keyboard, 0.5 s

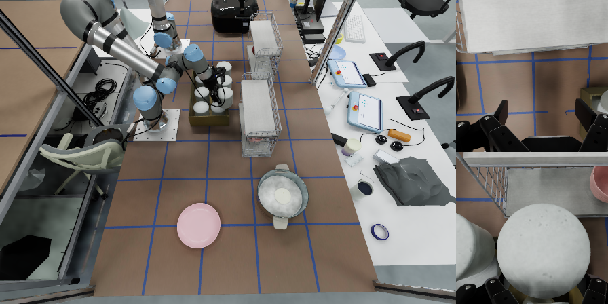R -52 853 835, 35 94 2, 4 1 -100, 80. L 80 656 1368, 4 100 0, -2 0 -100, 87. Camera 1008, -1 87 49, 100 1 0

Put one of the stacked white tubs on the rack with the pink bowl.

R> r26 x40
